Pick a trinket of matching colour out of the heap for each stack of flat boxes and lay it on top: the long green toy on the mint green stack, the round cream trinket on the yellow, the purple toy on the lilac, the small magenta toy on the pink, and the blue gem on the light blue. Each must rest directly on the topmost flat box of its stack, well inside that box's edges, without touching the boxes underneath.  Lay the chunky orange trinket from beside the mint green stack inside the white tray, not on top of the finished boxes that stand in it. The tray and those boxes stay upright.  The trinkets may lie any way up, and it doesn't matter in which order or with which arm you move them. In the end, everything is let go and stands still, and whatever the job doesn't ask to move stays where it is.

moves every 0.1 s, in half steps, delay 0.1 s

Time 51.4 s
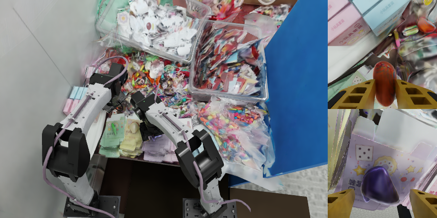C566 R497712312510599489594494533065 L444700341477596516567504574022

R493462514505500505500 L437510423501498514500
R490454531512498508495 L432506428503500514500
R490450543514496509495 L423506432503500514500
R492444553519496513500 L419510431501500514500
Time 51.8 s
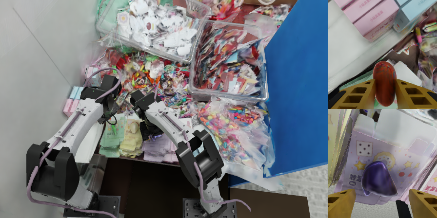C566 R497709313510599490594494533062 L438700330474595519567504575022

R494456571521494514494 L419516433501500514500
R499468588521492514495 L419518435499502515500
R498474602523490514495 L417518433499502515500
R499484604523490512494 L420534439499504515500
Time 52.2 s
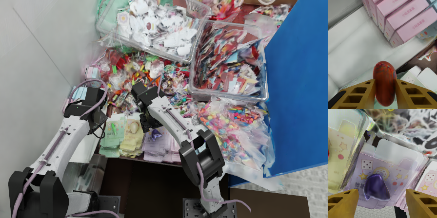C566 R496705324503600500594497535055 L425699319469592523565502576022

R498488602521488512494 L425548442499504515500
R499486598521488512495 L431560442495504515500
R500484600523488514494 L449574451492504512500
R498482600523488514494 L464580462492504512500
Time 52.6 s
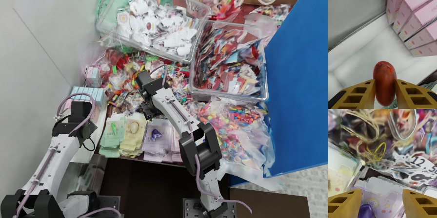C566 R495706337498600508593498538047 L416704313465589528564501577022

R497482598521488514494 L475586468490504510500
R497484598521488514494 L482578469487502507500
R495484599521488514494 L484572471485500505500
R495484595521488514494 L486568472485500505500
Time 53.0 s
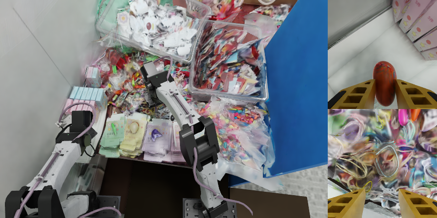C566 R495707354492598520591499541037 L414714312463587531566501575022

R495482566515490511495 L487554474487500505500
R495488556513490512494 L486546472486498503500
R495492554515490513494 L487542476486498503500
R495494556515492513500 L487542476486498503500
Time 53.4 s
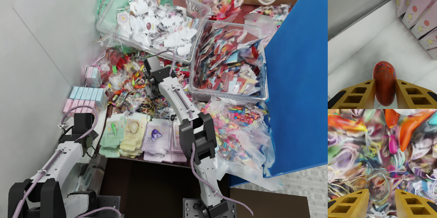C566 R494709363488596527590499544028 L413717312463587531566501575022

R499496547512492510500 L489544474486498503500
R500494541510494508500 L489540474489498504500
R497490535510494508500 L489538474488498502500
R497488533510494510500 L489536474488498502500
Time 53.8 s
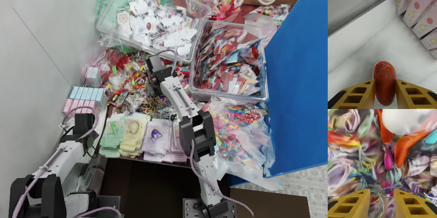C566 R494712368486595529589499546027 L413719312463588531566502575022

R497488533510494510500 L489534474488500502500
R500492529508494509500 L489536474488498502500
R501498526506496507500 L489536474486498503500
R501498524506496507500 L489536474486498503500
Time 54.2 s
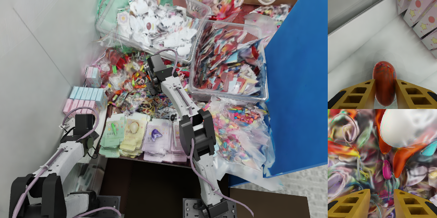C566 R494713371483593532588500547027 L413720312463587531566502575022

R502492520506496507500 L489532474488498502500
R502486518506496507500 L489530476488498502500
R503486514503498505500 L489530474488498502500
R502486512503498505500 L489530474488498502500
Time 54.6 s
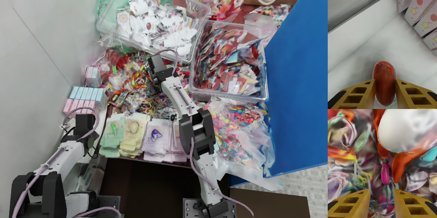C566 R494713372482593533588500547027 L413721311463588530566503575022

R502486512503498505500 L491522477491500504500
R502486512503498505500 L493514485493500504500
R502486512 L495514485492500502500
R500488510 L495512485494500501500
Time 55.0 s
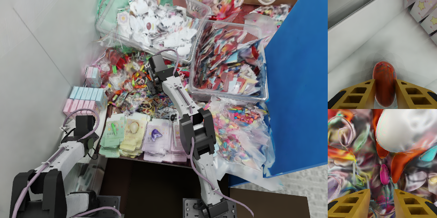C566 R494713372481593533588501548027 L412723311462588529566504575022

R496488509 L497510486494500501500
R495490505 L499510486494500499500
R496494503 L499510486494500499500
L499510486494500499500
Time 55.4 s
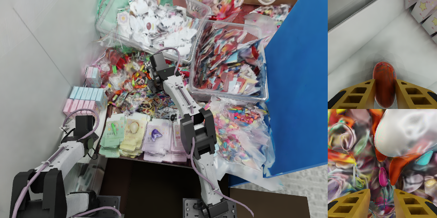C566 R494712373480592534588501548027 L412723311461588529566504575022

L499510486
R500498500500500500495 L499510486494500499520
R500498500500500500495 L499510486494500499520
L501504494498500500511
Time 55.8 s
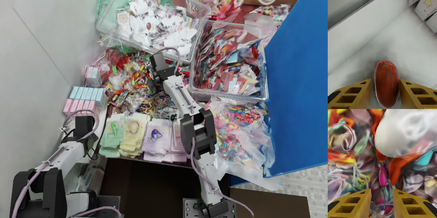C566 R494712373480592534588501548023 L412725308461589524565508575041

L502492510
L502490512
L502490512
R507516494496494501500 L504484511
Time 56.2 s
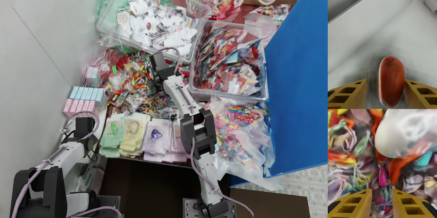C566 R494712373480592534588501548023 L412725307461589524565508575041

R514532491495490503500 L504478509
R516546491495488503500 L504468509
R517564484490490500500 L504458509
R509558484489492498500 L505436515508500500500
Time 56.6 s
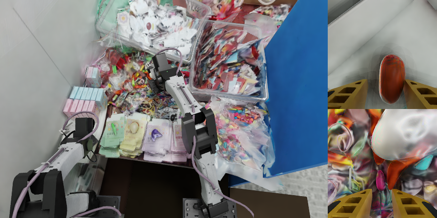C566 R495715374476591534585503552023 L412724305461590522565510575041

R500554488492494500500 L507418523510500500500
R499550486491496498500 L504404532514500499500
R501544485491498498500 L503406534514500499500
R503538483491500498500 L502416530514500499500
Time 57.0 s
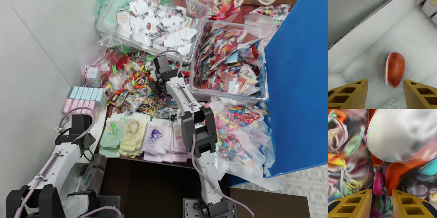C566 R495718375475591533584504554023 L412713305461590521565511575041

R501534485491500498500 L501428526512500500500
R501528485493500497500 L500438522510500500500
R500526488494500499500 L500446522510500500500
R500520490 L500450520510500500500
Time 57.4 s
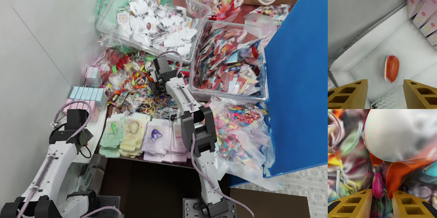C566 R495719375475591533584504554023 L412706306461589522565510575041

R498518490 L500454518510500500500
R498516490 L500456518510500500500
R496514493 L502458518508500500500
R496510493498498500500 L501458516508500500500
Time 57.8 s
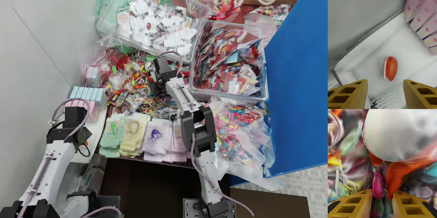C566 R495720375475591532584504554023 L412702307461589522565510575041

R497508495 L499460516510500500500
R496508493 L499466516510500500500
R496510493 L501470516508500500500
R498510492 L501474514508500500500
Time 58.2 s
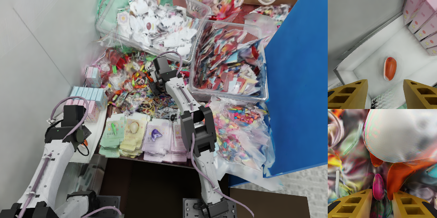C566 R495720375475591532584504554023 L412700307461589523565509575041

R498508492 L501474514508500500500
R498510492 L501476514508500500500
R498510492 L501476514508500500500
R500510492 L500480512506500499500
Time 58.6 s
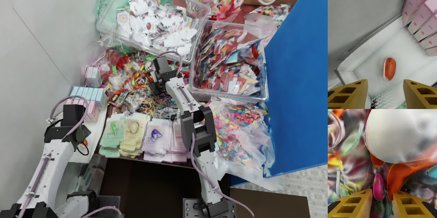C566 R494720375474591532584504554023 L412699308461589524565509575041

R501508494 L501488506
R503508493 L500494502
R503508493
R503508493
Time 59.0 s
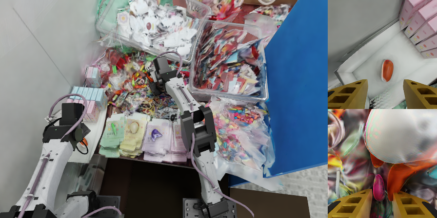C566 R494720375474591533584504554023 L412697309461588525565507575041

R503506493
R503506493
R503506493
R503506495498502498495
R503506495498502498495
R503506495498502498495
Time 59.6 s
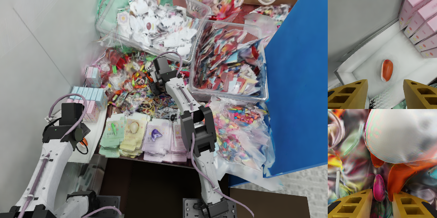C566 R494720375474591532584504554021 L412697309461589526565507575041

R503506495498502498507
R505506495
R505506495
R505506495
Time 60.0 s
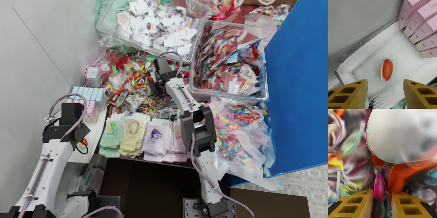C566 R494720375474591532584505555020 L412697309462589526566507575041

R505506495
R505506495
R505506497497502496507
R507500494
R511492492
R514480487
R517466482497502496507
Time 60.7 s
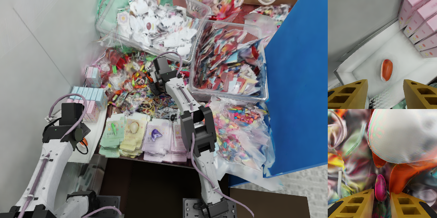C566 R494720375473591532584505555018 L412697309462589526566507575041

R515466485
R510466490502502498507
R508468498
R508468498504502497507
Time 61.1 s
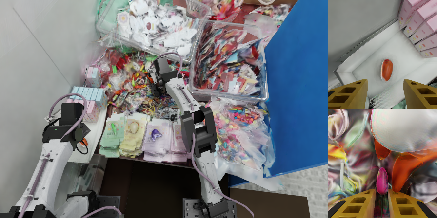C566 R495720373474592530583506555014 L412697309462589526566507575041

R508468500
R508468500504502497507
R507468503
R502468508508502500507
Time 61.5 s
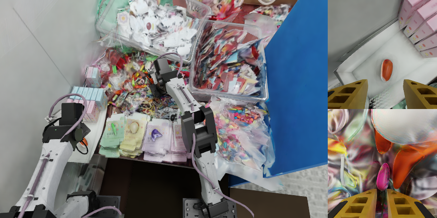C566 R495720371475593528584506555011 L412697309462589526566507575041

R500472508508500500500
R499480506504500501507
R499494506
R499500504502500502507
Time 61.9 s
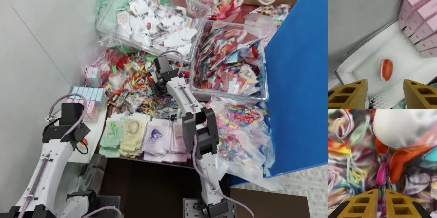C566 R496716372475592530584505554007 L412697309462589526566507575041

R499500504
R498502502500500500507
hold
R500502500500500500507
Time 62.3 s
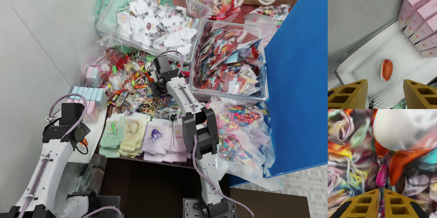C566 R495716372475592531584505554003 L412697309462589526566507575041

hold
R500502500500500500507
hold
R500502500500500500507
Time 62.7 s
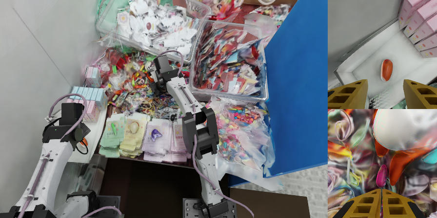C566 R495716372475592531584505554000 L412697309462589526566507575041

hold
R491498506500514498525
R484492509499528496525
R481496518501534496513
R470512524502532498500
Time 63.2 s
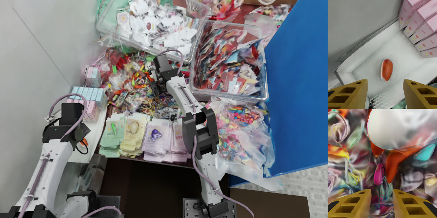C566 R495712374479591535588502547025 L412697309462589526566507575041

R479542517495522497500
R490562510491516496500
R497558505491510496500
R495546505493508497500
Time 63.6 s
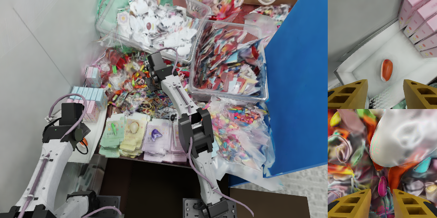C566 R493714376482591537591502541025 L412697309462589526566507575041

R493536506496506499500
R494538501496504499500
R497546496493504497500
R500550492491504496500
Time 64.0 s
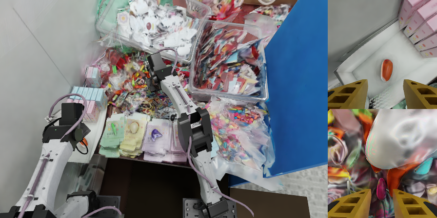C566 R493715377483591537592501539025 L412697309462589526566507575041

R500552490491504496500
R500552490491504496500
R500552490489504496500
R500552490489504496500
R500552490489504498500
R498542492491502498500
R499524494
R497508496
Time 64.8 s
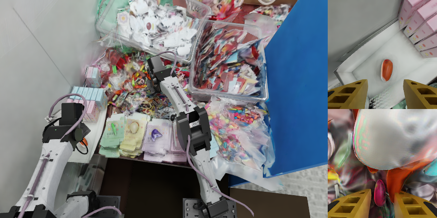C566 R494720376484593534592502538025 L412697309462589526566507575041

R497508496
R497508496
R497508496
R497508496
R497508496
R497508496
R497508496
R497508496
R497506496
R497506496
R498506498
R497508496500500500495
R497508496500500500495
R499510496498500500494
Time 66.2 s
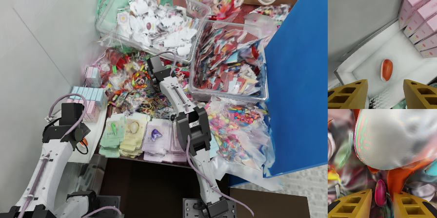C566 R493720376485593535592501538021 L412697309462589526566507575041

R503508495498500500494
R504508497498500498494
R505508497498500498494
R506508499498500500495
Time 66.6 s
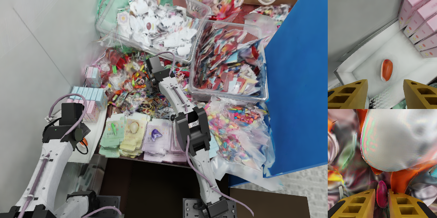C566 R492720376485593535592501538013 L412697309462589526566507575041

R506508499498500500495
R505508497498500498495
R505508497498500498495
R506508499498500498507
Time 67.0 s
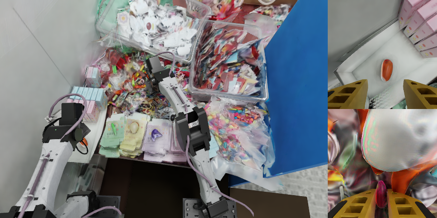C566 R492720376485593535592501538012 L412697309462589526566507575041

R506508499
R506508499
R506508499
R504504499
R502498500
R502492500
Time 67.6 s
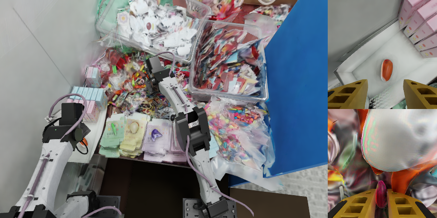C566 R492720376485593535592501538012 L412697309462589526566507575041

R500486500
R502478500
R502468498
R504456497
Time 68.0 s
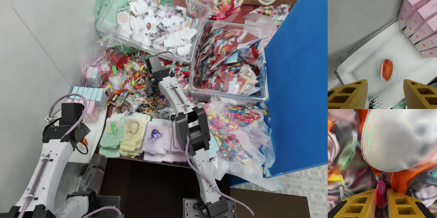C566 R492720376485593534592501538012 L412697309462589526566507575041

R502446498
R499448504507500503500
R495446515511500506500
R493448518511500506500
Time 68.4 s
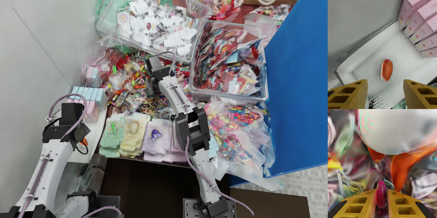C566 R494720372487595529592501538012 L412697309462589526566507575041

R493448518511500506500
R493448518511500506500
R493448518513500505500
R493450516511500506500
R495456513511500504500
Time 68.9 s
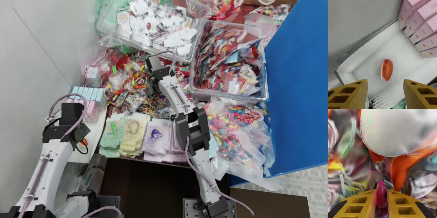C566 R494719373487595529592501538012 L412697309462589526566507575041

R495456513509500504500
R498464509507500503500
R499470506507500503500
R502482500
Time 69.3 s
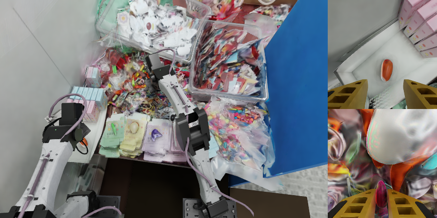C566 R493716375486594532592501538012 L412697309462589526566507575041

R502486498
R503496495
R503510495
R503518495
